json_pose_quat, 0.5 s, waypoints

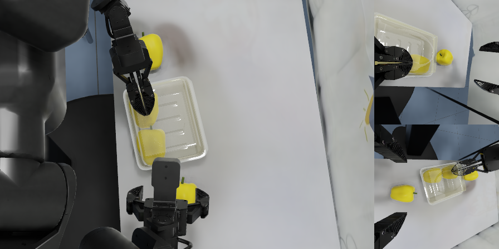R 191 -162 173, 7 49 -87, 99 -13 0, 105. L 150 39 111, 15 -69 -71, -98 -22 0, 0. Camera 212 -348 1347, 2 27 -96, 100 -9 0
{"right": {"position": [0.191, -0.162, 0.173], "rotation": [0.170, -0.728, -0.635, -0.195], "gripper": 0.105}, "left": {"position": [0.150, 0.039, 0.111], "rotation": [0.242, 0.721, -0.577, 0.298], "gripper": 0.000}}

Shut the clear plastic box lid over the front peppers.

{"left": {"position": [0.149, 0.041, 0.126], "rotation": [0.237, 0.723, -0.576, 0.299], "gripper": 0.041}}
